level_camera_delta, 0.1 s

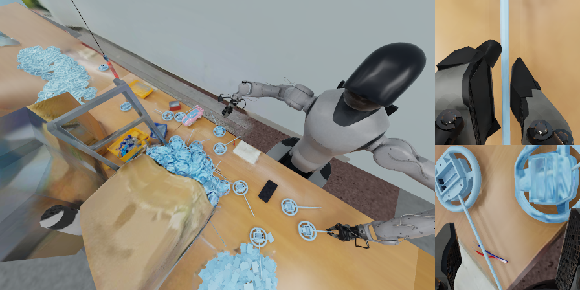R 52 982 841, -56 68 -48, -3 56 83, 61. L 656 1092 47, -70 71 4, 6 0 100, 5. Camera 1143, 0 86 51, 100 0 0

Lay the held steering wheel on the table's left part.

R491502528496515497494 L502512500500500500495
